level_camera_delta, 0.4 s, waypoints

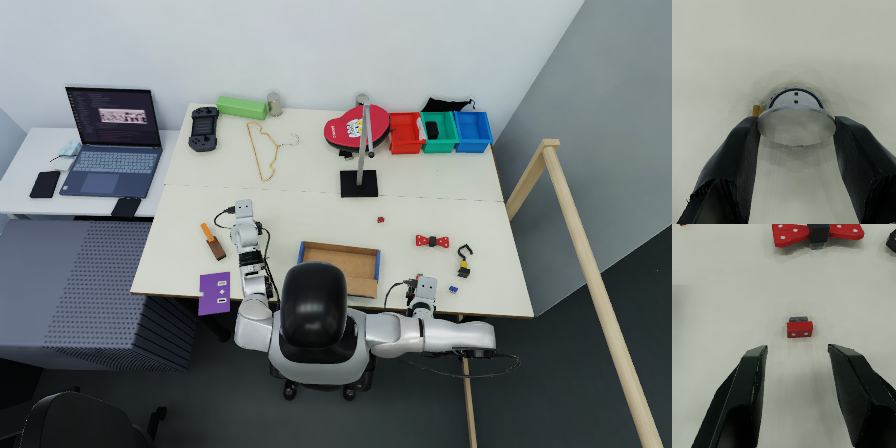R 249 1021 375, 17 54 83, 98 0 -20, 36. L -263 1033 579, -7 79 61, 99 -1 13, 41. Camera 1072, 1 87 49, 100 -1 0

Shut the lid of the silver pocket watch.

R500500500500500500499 L499509487461499496490
